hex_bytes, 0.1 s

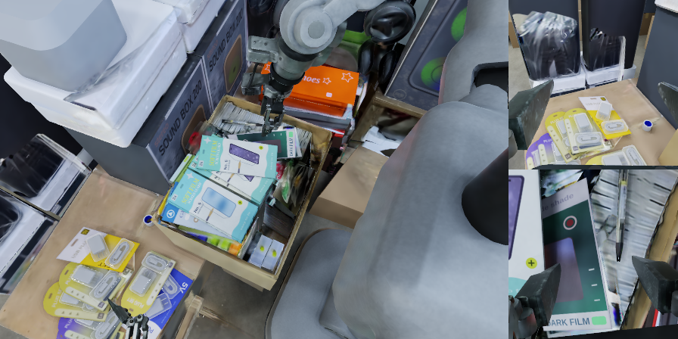R 23 669 453, -23 97 -2, -3 2 100, 65. L -276 587 7, -71 26 66, 68 0 74, 88. Camera 955, 0 90 44, 100 0 0

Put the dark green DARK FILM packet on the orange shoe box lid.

7B17BB7FD8077E77DD1C3800800800800800800000
